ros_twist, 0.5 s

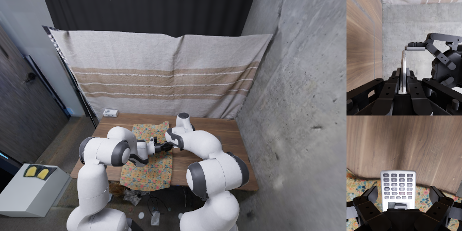R 526 -129 200, -1 0 -100, -98 -22 0, 85. L 521 -86 190, 21 -98 1, 0 1 100, 7. Camera -93 -70 1160, 70 0 -72, 4 -100 3

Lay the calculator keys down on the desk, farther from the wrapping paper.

right_twist: {linear: {x: -0.001, y: 0.000, z: 0.000}, angular: {x: 0.00, y: 0.00, z: 0.00}}
right_gripper: {position: 0.085}
left_twist: {linear: {x: 0.000, y: 0.000, z: 0.000}, angular: {x: 0.00, y: 0.00, z: 0.00}}
left_gripper: {position: 0.000}
